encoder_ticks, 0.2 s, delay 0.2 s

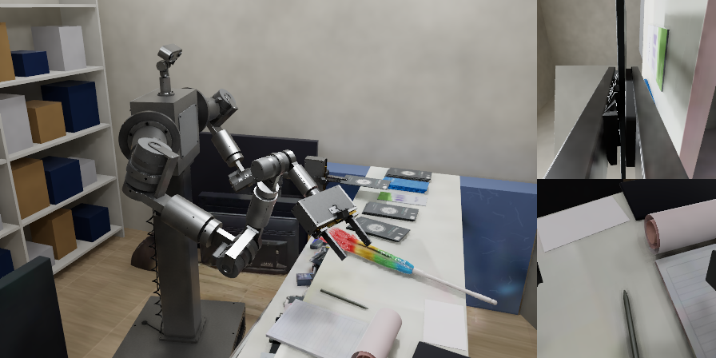R joints 155 -56 -71 -91 -22 101 -3, 729 -761 481, 63 -51 -59, -63 -77 -1, 96. L joints 48 99 -38 -61 57 53 14, 730 18 378, 97 -23 0, 0 0 -100, 3. Torso joints 188. Base. Camera 643 -1845 1054, -11 93 -34, 99 12 0
3817,1409,1246,1015,1802,3203,2011,96,2596,3172,1610,1356,2701,2656,2213,3,188,0,0,2048

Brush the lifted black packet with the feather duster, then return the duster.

3817,1409,1246,1015,1802,3203,2011,96,2596,3172,1610,1356,2701,2656,2213,0,188,0,-20,2026
